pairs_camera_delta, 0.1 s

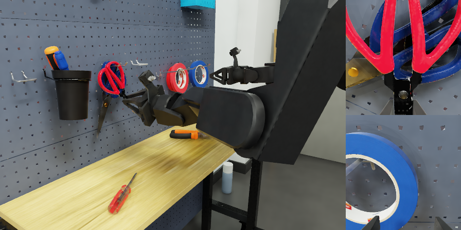R 173 -164 1139, -82 -7 57, 57 -23 79, 44. L -123 -40 766, -87 -17 45, 44 -66 60, 15. Camera 348, 0 -96 -28

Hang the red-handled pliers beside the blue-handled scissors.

R: position x=+5 y=+5 z=-2 rotation rx=-1.2 ry=+0.4 rz=-1.5 grip=+40 | L: position x=+0 y=+1 z=-1 rotation rx=-0.4 ry=-0.1 rz=+0.2 grip=+34
